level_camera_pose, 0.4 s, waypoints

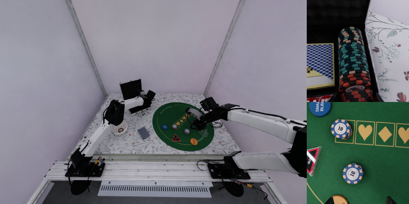R 271 548 403, -34 89 30, 67 1 74, 59. L -99 613 738, -25 58 77, 92 -10 38, 40. Camera 651, -1 64 77, 100 1 0
R568637351466589530567501574059 L475653434475558577592490538040

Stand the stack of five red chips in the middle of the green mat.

R568637351466589530567501574060 L479640428474559577592490538027
